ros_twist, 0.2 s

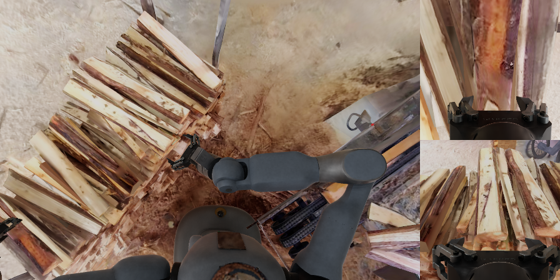R 408 201 1002, 40 66 -64, 86 -52 1, 103. L 76 830 892, 14 17 -98, -81 59 -1, 76. Camera 220 59 1937, 23 1 -97, 4 -100 0

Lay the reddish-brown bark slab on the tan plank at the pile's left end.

right_twist: {linear: {x: 0.004, y: 0.045, z: -0.009}, angular: {x: 0.00, y: 0.04, z: 0.05}}
right_gripper: {position: 0.103}
left_twist: {linear: {x: -0.001, y: -0.002, z: -0.049}, angular: {x: 0.00, y: 0.00, z: 0.00}}
left_gripper: {position: 0.036}
